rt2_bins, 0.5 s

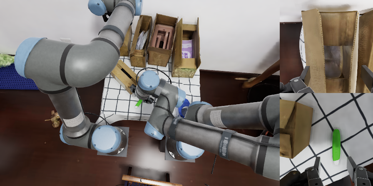R 238 54 95, 8 12 -99, -53 -84 -14, 45. L 646 208 179, 1 -10 -100, -2 -100 10, 82. Camera -32 36 966, 32 2 -95, 7 -100 0

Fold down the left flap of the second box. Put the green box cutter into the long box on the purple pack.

0 127 127 75 128 128 128 125 128 131 105 98 129 128 134
